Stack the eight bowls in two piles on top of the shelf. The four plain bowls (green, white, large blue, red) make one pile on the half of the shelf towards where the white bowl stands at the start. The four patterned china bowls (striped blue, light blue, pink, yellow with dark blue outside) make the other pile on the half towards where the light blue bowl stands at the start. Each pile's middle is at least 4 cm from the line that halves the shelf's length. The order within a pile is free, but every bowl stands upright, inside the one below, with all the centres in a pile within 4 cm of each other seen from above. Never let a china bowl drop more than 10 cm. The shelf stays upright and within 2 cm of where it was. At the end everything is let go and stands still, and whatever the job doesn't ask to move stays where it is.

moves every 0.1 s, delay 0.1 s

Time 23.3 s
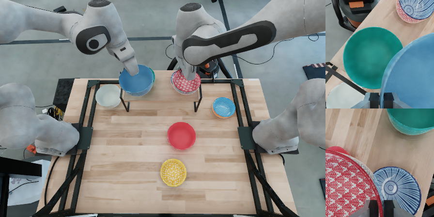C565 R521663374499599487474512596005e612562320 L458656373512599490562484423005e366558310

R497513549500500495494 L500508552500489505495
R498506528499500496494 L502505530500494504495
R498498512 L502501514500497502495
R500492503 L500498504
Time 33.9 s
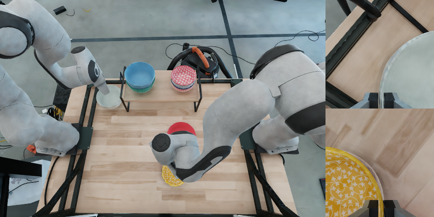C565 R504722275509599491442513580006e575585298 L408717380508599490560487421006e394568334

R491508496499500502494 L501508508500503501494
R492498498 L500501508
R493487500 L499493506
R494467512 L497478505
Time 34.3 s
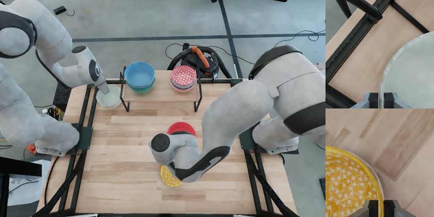C565 R502722275508599491442512580006e576585298 L408717382508599490558488419006e394568334

R494447524499501500494 L496464504
R496430542499502500494 L498449502498497499495
R498418555499503499494 L500440497498495497495
R504416565499504499494 L499431492498494496495
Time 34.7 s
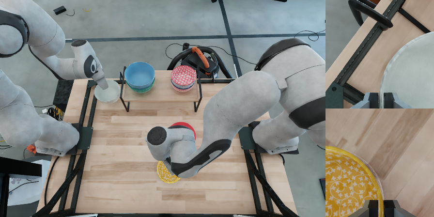C565 R497709283506599490445512582006e580580302 L406709389503600491558491419006e386565330

R510420569500505499494 L498427489498493495495
R516427570500506499494 L499421489498491495495
R521434569499506499494 L498417490498490495495
R525439569499506499494 L500415493498489496495
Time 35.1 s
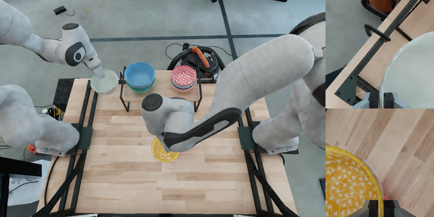C565 R495687305506599490451511587006e591571309 L406688391506599491564489424006e366559318

R527441569499507499494 L502415496499488498495
R529444569498507499494 L511417497500488500495
R530445570498507500494 L517421497500488501495
R531448570498507500494 L530430494500488502495
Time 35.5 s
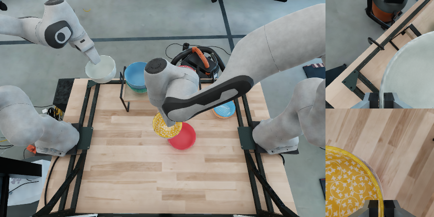C565 R499672328505599490460511591006e601566313 L410663392512599491572485432006e352559305

R531450571498507500494 L539438491499488503495
R531455572498507500494 L552454486499488503495
R531460574498506499494 L563467482498488502495
R532468575498505499494 L570485478497489502495
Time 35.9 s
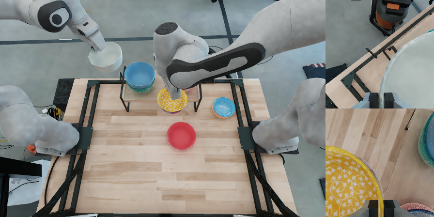C565 R506660352503599489469511595006e608563317 L424646391512599495579487440006e351559302

R533475576498504499494 L572499478497489502495
R534487572498503500494 L567511480497491503495
R533497568498502500494 L562518484497492503495
R527505552 L548518489498494502495
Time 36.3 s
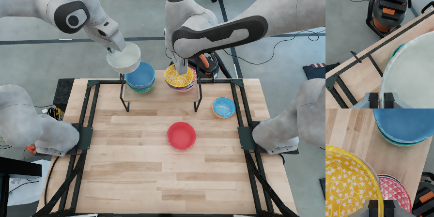C565 R516655377502599489476511596006e610563321 L445646384512599494583487446006e358558306

R519510538 L537516492499495502495
R509508519498498499494 L521509496499496501495
R502504506498498500494 L510502497499497501495
R498499499498497500494 L503498498499497500495
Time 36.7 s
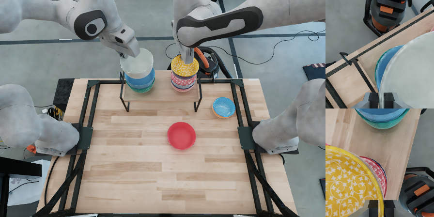C565 R521659387504599489477511597006e609564324 L454651382511599493584488447006e366558310

R498496498498497501494 L501496498500497500495
R499495497498497501494 L500496497500497500495
R500496497498498501494 L499497497499497500495
R500496496 L499497497
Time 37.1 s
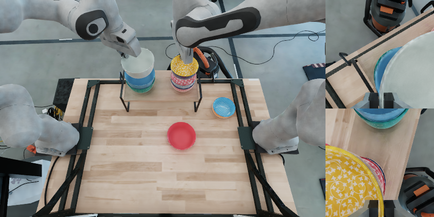C565 R521659387503599489476511596006e608564324 L455651383511599494585487449006e367558310

R501497496 L499497497
R501497496 L498497497
R500498497 L498498498
R500498497 L497498498
